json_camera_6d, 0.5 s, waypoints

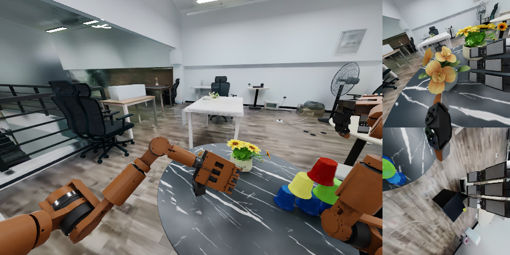R 655 25 518, 0 93 38, -97 -9 24, 74, tips -132 -45 138, -176 -128 131, -154 -158 128, -129 -184 115. L 72 224 622, -38 5 92, 87 -33 38, 87, tips -132 50 136, -179 147 126, -155 176 124, -128 201 112. Base. Camera 515, -1 -92 -38
{"right": {"position": [0.655, 0.025, 0.518], "rotation": [-0.254, 0.365, -0.896, -0.967, -0.091, 0.237], "gripper": 0.074, "thumb": [-0.132, -0.045, 0.138], "index": [-0.176, -0.128, 0.131], "middle": [-0.154, -0.158, 0.128], "ring": [-0.129, -0.184, 0.115]}, "left": {"position": [0.072, 0.224, 0.622], "rotation": [-0.321, -0.944, -0.078, 0.866, -0.326, 0.380], "gripper": 0.087, "thumb": [-0.132, 0.050, 0.136], "index": [-0.179, 0.147, 0.126], "middle": [-0.155, 0.176, 0.124], "ring": [-0.128, 0.201, 0.112]}, "base": [0.000, 0.000, 0.000]}

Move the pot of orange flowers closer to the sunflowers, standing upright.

{"right": {"position": [0.656, 0.025, 0.518], "rotation": [-0.254, 0.365, -0.895, -0.967, -0.092, 0.237], "gripper": 0.073, "thumb": [-0.132, -0.045, 0.138], "index": [-0.175, -0.127, 0.131], "middle": [-0.153, -0.158, 0.128], "ring": [-0.129, -0.184, 0.115]}, "left": {"position": [0.075, 0.208, 0.515], "rotation": [-0.295, -0.955, -0.025, 0.924, -0.292, 0.245], "gripper": 0.087, "thumb": [-0.132, 0.051, 0.136], "index": [-0.179, 0.148, 0.127], "middle": [-0.154, 0.176, 0.124], "ring": [-0.128, 0.201, 0.112]}, "base": [0.000, 0.000, 0.000]}
